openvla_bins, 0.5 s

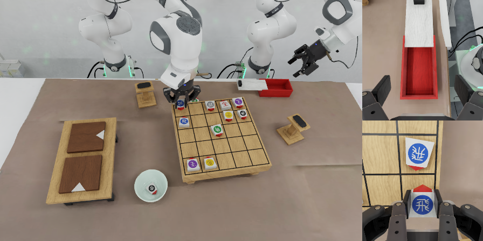R -2 -62 915, -6 59 80, -99 9 -14, 35. L 515 -237 1091, -56 48 67, 1 -81 59, 87. Camera 873, 2 -59 -81

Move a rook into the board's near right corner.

128 136 140 127 128 129 0 128 128 128 128 128 128 255
